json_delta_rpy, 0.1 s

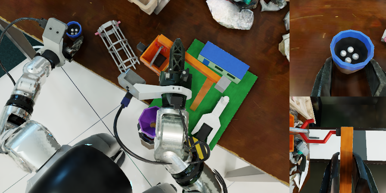R 327 69 303, 81 59 -1, 1 0 100, 14. L 257 360 20, 88 19 -44, 22 -98 2, 41. Camera 82 -61 987, 18 16 -97, 66 -75 0

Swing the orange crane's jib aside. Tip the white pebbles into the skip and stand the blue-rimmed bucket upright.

{"right": {"position": {"x": 6.4, "y": -1.7, "z": 0.0}, "rotation": {"roll": 0.1, "pitch": 0.0, "yaw": -2.2}, "grip": 0.00}, "left": {"position": {"x": -0.2, "y": 0.1, "z": 10.6}, "grip": 0.00}}
